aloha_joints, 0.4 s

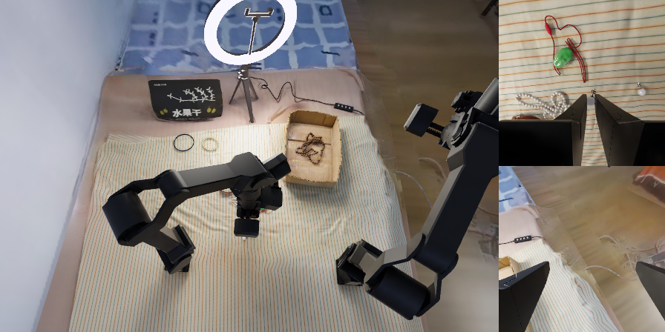R joints -31 66 77 -55 -1 -3, 271 -387 301, 63 -36 -69, -47 -88 3, 86. L joints -52 84 49 -54 0 38, 143 51 49, 0 -1 -100, -100 0 0, 6. Camera -138 40 831, 47 2 -88, 7 -100 2
[-0.900, 1.469, 0.854, -0.950, 0.003, 0.671, 0.07, -0.533, 1.145, 1.345, -0.960, -0.010, -0.045, 1.00]

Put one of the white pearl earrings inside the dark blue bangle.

[-0.888, 1.466, 0.867, -0.961, 0.006, 0.664, 0.00, -0.533, 1.145, 1.345, -0.960, -0.010, -0.045, 1.00]
